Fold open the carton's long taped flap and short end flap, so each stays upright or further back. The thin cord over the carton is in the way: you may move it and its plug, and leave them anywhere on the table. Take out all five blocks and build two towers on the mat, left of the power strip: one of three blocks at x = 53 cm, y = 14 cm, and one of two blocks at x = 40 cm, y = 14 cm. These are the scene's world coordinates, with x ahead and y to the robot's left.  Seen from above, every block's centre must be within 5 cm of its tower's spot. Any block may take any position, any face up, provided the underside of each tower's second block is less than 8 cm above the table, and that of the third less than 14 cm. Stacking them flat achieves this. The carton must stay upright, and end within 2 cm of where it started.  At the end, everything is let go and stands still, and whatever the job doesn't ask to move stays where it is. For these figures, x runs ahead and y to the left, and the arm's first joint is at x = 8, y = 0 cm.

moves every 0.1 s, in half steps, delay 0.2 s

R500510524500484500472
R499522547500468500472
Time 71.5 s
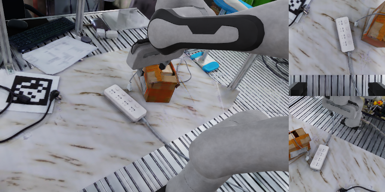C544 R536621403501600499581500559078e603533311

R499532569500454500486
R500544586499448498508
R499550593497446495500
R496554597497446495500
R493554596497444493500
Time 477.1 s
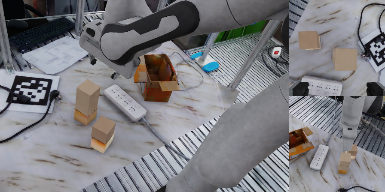C544 R501631408489599505413488547074e584526339

R523508492
R520512495
R517510499
R514506498
R508502498
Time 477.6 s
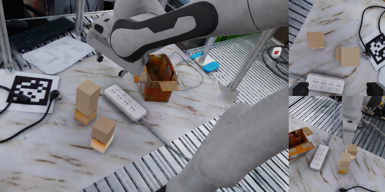C544 R504629407490599506412488546074e590527335

R504498498
R500496496
R498496496
R497496495
R498496496
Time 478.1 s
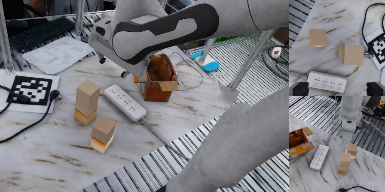C544 R505630407491599506412489546074e591527335

hold
hold
hold
hold
hold
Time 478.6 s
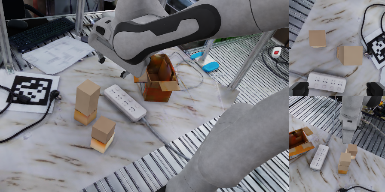C544 R505629407490599506412488547074e591527335

hold
hold
hold
hold
hold
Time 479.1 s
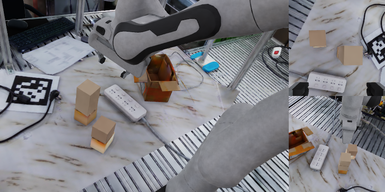C544 R505630407490599506412488547074e591527335

hold
hold
hold
hold
hold
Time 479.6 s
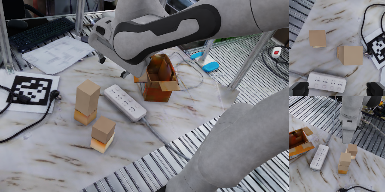C544 R505630407490599506412488547074e591527335

hold
hold
hold
hold
hold
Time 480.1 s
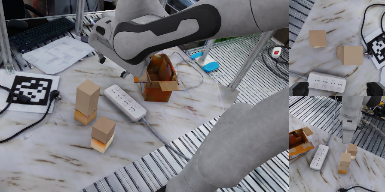C544 R505630407490599506412488547074e591527335

done
